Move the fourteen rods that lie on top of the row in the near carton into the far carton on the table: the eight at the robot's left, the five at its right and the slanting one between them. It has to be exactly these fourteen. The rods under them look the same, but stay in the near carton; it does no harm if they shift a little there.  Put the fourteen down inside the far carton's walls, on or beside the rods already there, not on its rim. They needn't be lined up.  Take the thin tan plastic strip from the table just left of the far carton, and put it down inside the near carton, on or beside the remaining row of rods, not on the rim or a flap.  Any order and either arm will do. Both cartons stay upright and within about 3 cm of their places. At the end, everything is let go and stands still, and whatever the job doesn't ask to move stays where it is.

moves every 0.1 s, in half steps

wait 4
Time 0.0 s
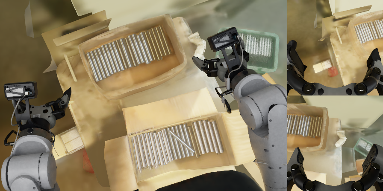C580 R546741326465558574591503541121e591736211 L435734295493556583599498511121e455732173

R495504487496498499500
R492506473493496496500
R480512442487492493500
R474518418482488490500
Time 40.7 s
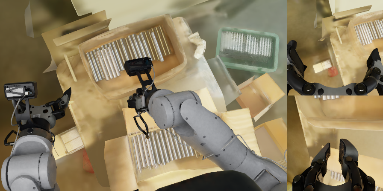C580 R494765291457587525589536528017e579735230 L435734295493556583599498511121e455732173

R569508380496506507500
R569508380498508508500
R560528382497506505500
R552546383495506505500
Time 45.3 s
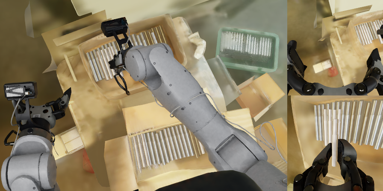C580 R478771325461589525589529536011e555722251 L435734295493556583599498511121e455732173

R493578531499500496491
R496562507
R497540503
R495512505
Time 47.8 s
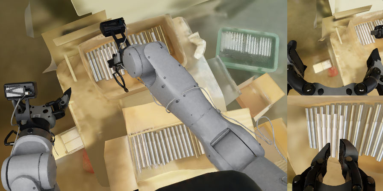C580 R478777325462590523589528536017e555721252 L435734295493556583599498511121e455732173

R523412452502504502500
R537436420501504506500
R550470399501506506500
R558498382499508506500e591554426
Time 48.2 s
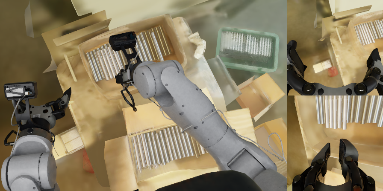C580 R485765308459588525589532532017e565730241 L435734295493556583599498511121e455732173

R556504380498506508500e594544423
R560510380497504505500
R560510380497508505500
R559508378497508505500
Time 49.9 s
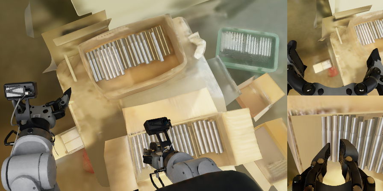C580 R501785256453584526588543521017e592732191 L435734295493556583599498511121e455732173

R492514506
R495510505
R497506503
R500504502
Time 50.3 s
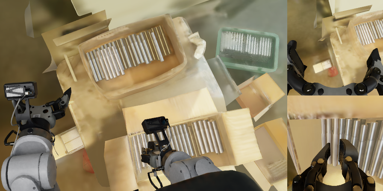C580 R500786257453584526588543521017e591732191 L435734295493556583599498511121e455732173

R502504502500500500484
R502504500500500500484
R502502500500500500491
R502502500500500498490
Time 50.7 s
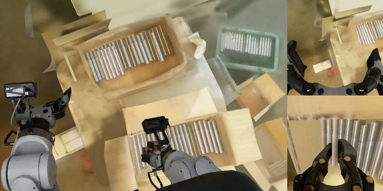C580 R500787257452584526588543522011e591732191 L435734295493556583599498511121e455732173

R502502500500500498490
hold
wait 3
R506484499
R512466501
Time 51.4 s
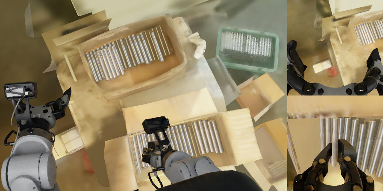C580 R501785256454585525588542521011e591732192 L435734295493556583599498511121e455732173

R520420501504500499490
R529390500507502497490
R508390537508498500490e482512527
R489410573507494497490e446524557
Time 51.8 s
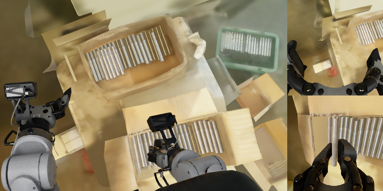C580 R505768260457586526590538523011e591733197 L435734295493556583599498511121e455732173

R468444614507496497490
R451472632506496499490
R450490638503496497490
R450490638503494495490
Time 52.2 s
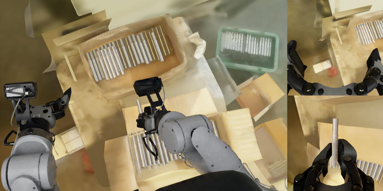C580 R497764284459587526590534528011e576736217 L435734295493556583599498511121e455732173

R448488636505494495490
R449488634505494497490
R449490634503494497490
R451492634503494495490e446444617
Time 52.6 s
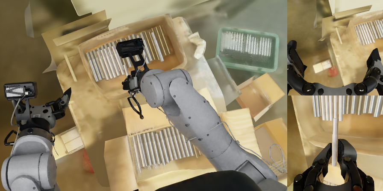C580 R487764310461588526590530532011e563730238 L435734295493556583599498511121e455732173

R454520621503494497490e452442600
R462548610501494494490
R477572563497496495490
R487574528
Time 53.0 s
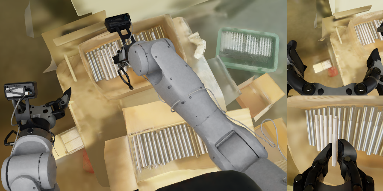C580 R481775328462589526589527536011e555721252 L435734295493556583599498511121e455732173

R495562505
R498540502
R493514503
R494500501
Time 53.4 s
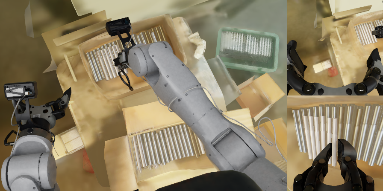C580 R481783329463590525589527536011e554720253 L435734295493556583599498511121e455732173

R494494501
R496494501
R496494501
R496494501
R496494501
R496494501
R496496501
hold
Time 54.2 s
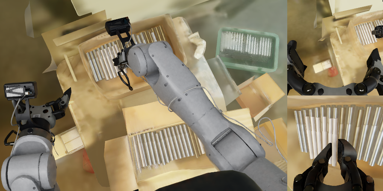C580 R481782329462589525589527536011e554720253 L435734295493556583599498511121e455732173

hold
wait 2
R500500500498500500514
R500500500498500500506
hold
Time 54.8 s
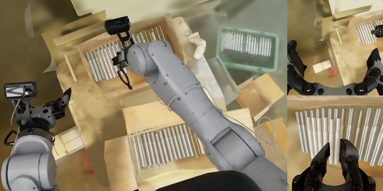C580 R480782329462589525589528536018e553719253 L435734295493556583599498511121e455732173

hold
hold
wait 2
R503482495
R505462489
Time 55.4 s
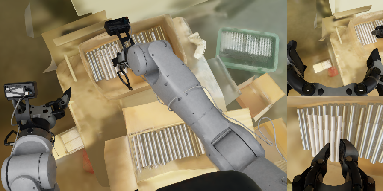C580 R480780328462590523589528536017e554720252 L435734295493556583599498511121e455732173

R511430472
R520412449502502502500
R529434418503504507500
R540468396501508506500
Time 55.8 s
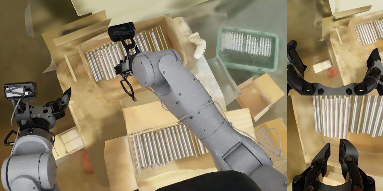C580 R485766315461589525589531533017e562727245 L435734295493556583599498511121e455732173

R547498377497508505500e581552422
R543504374498506508500e586542419
R549510376499506506500
R548508373498506508500
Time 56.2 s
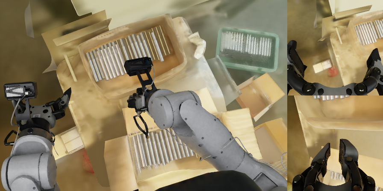C580 R493765291457587526589536527017e576735227 L435734295493556583599498511121e455732173

R546508371498506508500
R546510371496508507500
R537528375497506505500
R528546377497506505500
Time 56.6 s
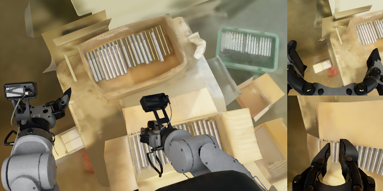C580 R500768268454584528588541522017e588736205 L435734295493556583599498511121e455732173

R508572401495504503500e516474378
R492588428e490476408
R487574458494502499500
R492550473
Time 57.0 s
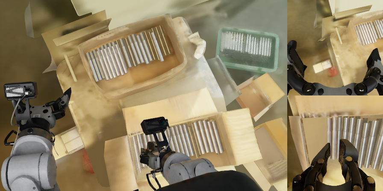C580 R499783256453584527588542521017e589732190 L435734295493556583599498511121e455732173

R494522490
R497508495
hold
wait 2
R495506503
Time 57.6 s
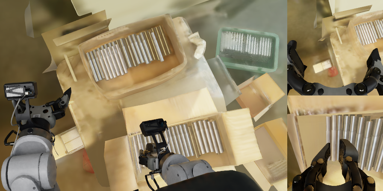C580 R499785255453584527588542520017e589732189 L435734295493556583599498511121e455732173

R490512506500498502500
R490512506
R496510507
R497506503
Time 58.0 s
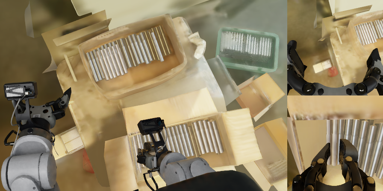C580 R497787256452584526588543521017e588732190 L435734295493556583599498511121e455732173

R498504502
R500504500500500498484
R500504498500500498484
R500502498500500500490
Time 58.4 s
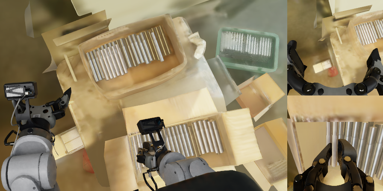C580 R497787256453584527588543521011e587733190 L435734295493556583599498511121e455732173

R500502498500500500490
R500502498500500500490
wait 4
R507484497
R511464496
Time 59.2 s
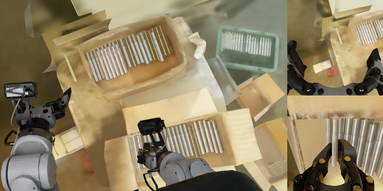C580 R498785256453584526588543521011e588733190 L435734295493556583599498511121e455732173

R520420501503500497490
R529390500
R513390542506498499490e482512533
R501410578507496495490e449522562
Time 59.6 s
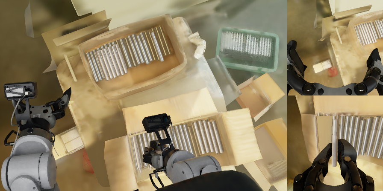C580 R502768259456586525589538523011e587734195 L435734295493556583599498511121e455732173

R479444618507496497490
R464472638507496497490
R465492644505496495490
R461488643505494495490
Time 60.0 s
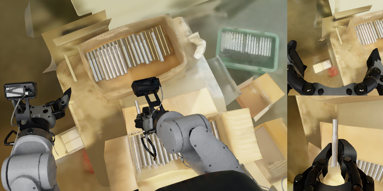C580 R496764284458587525589535528011e574736216 L435734295493556583599498511121e455732173

R463490643505496495490
R461490641505496495490
R462490639503494495490
R462490637503494495490e457448617
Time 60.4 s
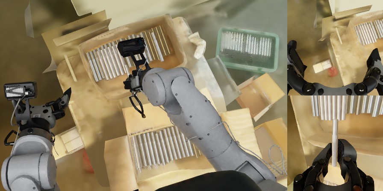C580 R489764311460588525589531533011e563731238 L435734295493556583599498511121e455732173

R467518626503496497490e465446601
R474546615503496495490
R487572567
R491576531
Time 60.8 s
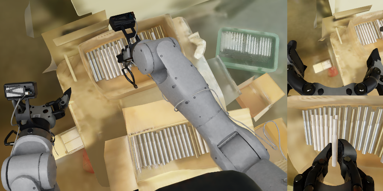C580 R484775329462589526589528536011e557722252 L435734295493556583599498511121e455732173

R496562507496498499490
R499540504
R496512507
hold
